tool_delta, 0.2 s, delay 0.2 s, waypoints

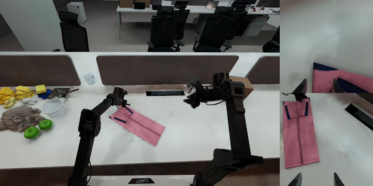R 272 506 458, -51 73 46, 68 1 73, 38. L -128 809 673, 11 83 55, 95 8 -31, 30. Camera 856, 2 71 70, 100 -3 0

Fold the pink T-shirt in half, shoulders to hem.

R500500499500500498501 L494495511499499500501
